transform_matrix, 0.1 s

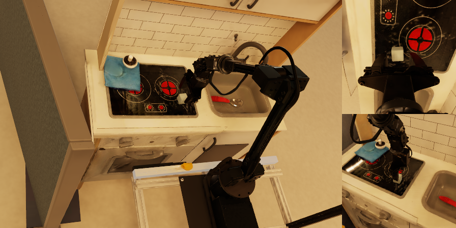R 300 33 113, 2 0 -100, 99 13 2, 44. Camera -213 495 916, 44 -40 -80, -17 -92 36
matrix: -0.133 0.991 0.016 0.300 0.991 0.133 0.005 0.033 0.003 0.017 -1.000 0.113; gripper: 0.044

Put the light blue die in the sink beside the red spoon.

matrix: -0.152 0.988 -0.005 0.297 0.988 0.152 -0.002 0.033 -0.001 -0.006 -1.000 0.095; gripper: 0.045
